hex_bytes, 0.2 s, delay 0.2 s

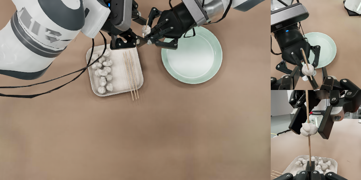R 53 761 274, -86 21 -47, -48 1 88, 2. L 52 686 276, 71 71 -3, -5 0 -100, 45. Camera 858, 5 98 19, 100 -5 0

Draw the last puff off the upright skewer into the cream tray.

8048017FF800800800FFB806805803800800800F37
